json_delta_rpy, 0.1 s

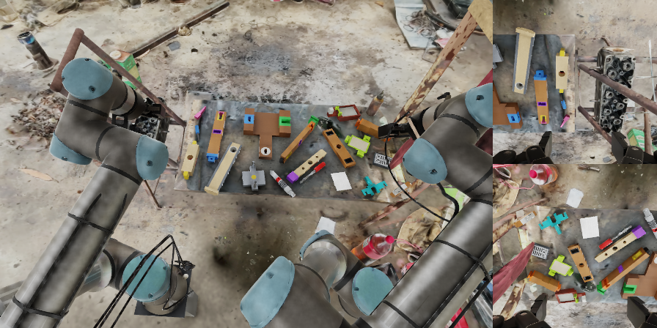R 375 -360 412, 48 0 -88, -3 100 -2, 88. L 407 355 401, 50 0 -86, 0 100 1, 69. Camera -135 47 1015, 54 1 -84, 6 -100 2

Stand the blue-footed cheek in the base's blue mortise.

{"left": {"position": {"x": 17.1, "y": -9.4, "z": -20.0}, "rotation": {"roll": 0.2, "pitch": 2.7, "yaw": -0.3}, "grip": 0.80}}
